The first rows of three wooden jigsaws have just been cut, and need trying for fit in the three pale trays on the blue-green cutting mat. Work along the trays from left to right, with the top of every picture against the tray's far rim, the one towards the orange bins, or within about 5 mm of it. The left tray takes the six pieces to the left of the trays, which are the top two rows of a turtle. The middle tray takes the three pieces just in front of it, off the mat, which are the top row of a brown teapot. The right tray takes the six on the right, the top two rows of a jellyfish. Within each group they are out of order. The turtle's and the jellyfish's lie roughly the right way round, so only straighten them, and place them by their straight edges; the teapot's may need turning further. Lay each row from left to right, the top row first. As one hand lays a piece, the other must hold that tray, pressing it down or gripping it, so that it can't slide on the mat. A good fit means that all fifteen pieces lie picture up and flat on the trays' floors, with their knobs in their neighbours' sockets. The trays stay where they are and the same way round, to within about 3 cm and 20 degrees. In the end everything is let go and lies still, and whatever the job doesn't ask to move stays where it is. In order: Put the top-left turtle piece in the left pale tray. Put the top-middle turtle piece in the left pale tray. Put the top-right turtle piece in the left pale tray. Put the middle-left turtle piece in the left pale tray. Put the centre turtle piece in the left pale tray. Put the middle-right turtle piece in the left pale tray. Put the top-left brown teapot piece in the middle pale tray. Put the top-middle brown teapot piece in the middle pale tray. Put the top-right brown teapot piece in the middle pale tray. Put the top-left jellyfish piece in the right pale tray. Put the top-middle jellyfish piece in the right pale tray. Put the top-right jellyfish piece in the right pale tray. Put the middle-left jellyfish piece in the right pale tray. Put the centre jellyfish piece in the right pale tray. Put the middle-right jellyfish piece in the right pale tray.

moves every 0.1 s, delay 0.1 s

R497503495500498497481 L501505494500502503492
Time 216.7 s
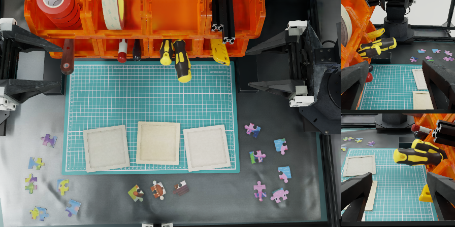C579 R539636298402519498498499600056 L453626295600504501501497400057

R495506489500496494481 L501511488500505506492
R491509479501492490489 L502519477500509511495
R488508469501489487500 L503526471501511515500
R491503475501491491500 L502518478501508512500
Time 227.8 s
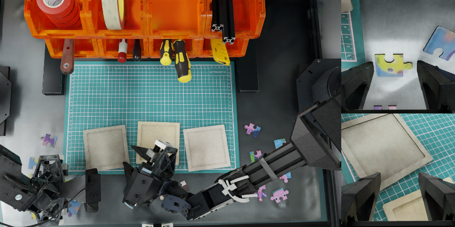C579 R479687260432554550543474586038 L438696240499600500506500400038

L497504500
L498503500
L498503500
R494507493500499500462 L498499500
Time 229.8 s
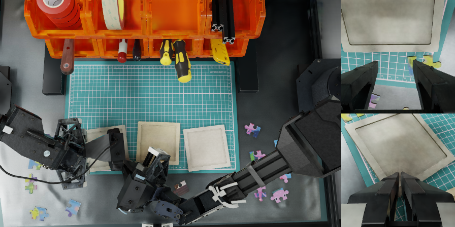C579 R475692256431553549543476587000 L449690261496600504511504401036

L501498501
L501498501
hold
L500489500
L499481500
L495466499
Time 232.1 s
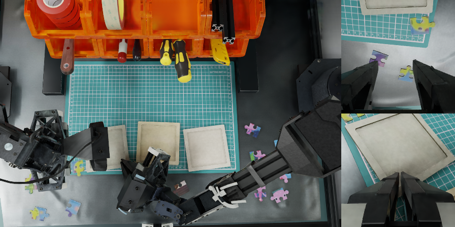C579 R475692256431553549543476587000 L445670261496600504512504401041

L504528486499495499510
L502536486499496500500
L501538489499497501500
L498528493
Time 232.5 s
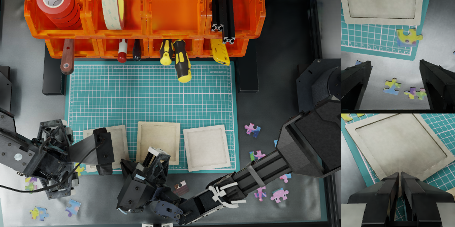C579 R475692256431553549543476587000 L448678255499600501518501402051

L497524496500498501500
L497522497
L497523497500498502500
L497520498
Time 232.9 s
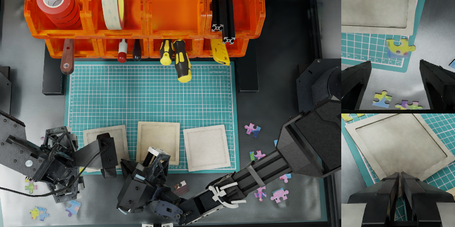C579 R475692256431553549543476587000 L448684253499600500520500402051

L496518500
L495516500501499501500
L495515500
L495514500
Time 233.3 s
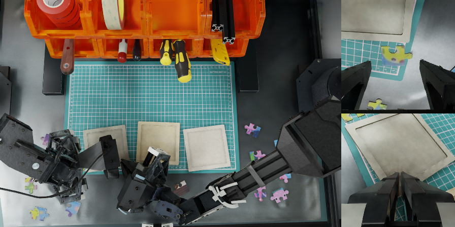C579 R475692256431553549543476587000 L449688252500600499522499402051

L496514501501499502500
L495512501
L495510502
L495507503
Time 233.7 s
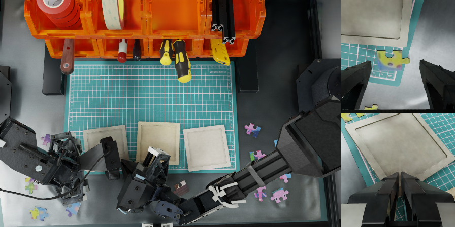C579 R475692256431553549543476587000 L449690252500600499523499403051

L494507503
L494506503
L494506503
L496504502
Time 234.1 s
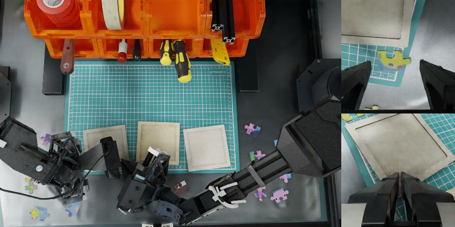C579 R475692256431553549543476587000 L448691252499600500523500403051

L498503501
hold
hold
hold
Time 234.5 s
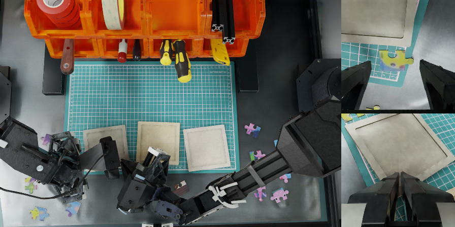C579 R475692256431553549543476587000 L448692252498600500523501403051

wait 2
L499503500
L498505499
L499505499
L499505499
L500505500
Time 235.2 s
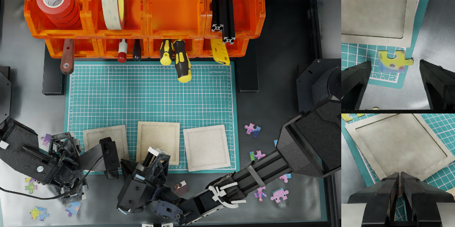C579 R475692256431553549543476587000 L447693252498600500523501403051

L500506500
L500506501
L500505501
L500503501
